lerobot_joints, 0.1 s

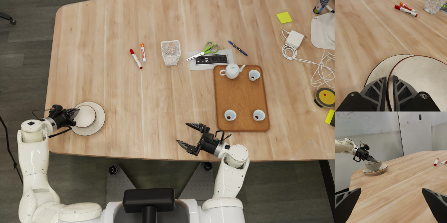R joints -99 -90 115 -94 1 4 85, 362 -128 107, 47 88 -9, 86 -48 -18, 89. L joints 75 -43 -83 -63 -25 24 -51, 511 386 58, 63 -48 -61, -49 -85 17, 9. Camera 32 -44 1266, 36 -1 -93, -4 -100 0
{"right_j1.pos": -99.0, "right_j2.pos": -89.6, "right_j3.pos": 115.3, "right_j4.pos": -94.0, "right_j5.pos": 1.0, "right_j6.pos": 4.4, "right_j7.pos": 85.4, "right_grip.pos": 99, "left_j1.pos": 75.1, "left_j2.pos": -43.0, "left_j3.pos": -83.4, "left_j4.pos": -62.7, "left_j5.pos": -25.4, "left_j6.pos": 23.9, "left_j7.pos": -51.4, "left_grip.pos": 10}

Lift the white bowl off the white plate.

{"right_j1.pos": -99.0, "right_j2.pos": -89.6, "right_j3.pos": 115.3, "right_j4.pos": -94.0, "right_j5.pos": 1.0, "right_j6.pos": 4.4, "right_j7.pos": 85.4, "right_grip.pos": 99, "left_j1.pos": 76.6, "left_j2.pos": -41.4, "left_j3.pos": -85.6, "left_j4.pos": -68.2, "left_j5.pos": -27.0, "left_j6.pos": 28.3, "left_j7.pos": -50.6, "left_grip.pos": 0}
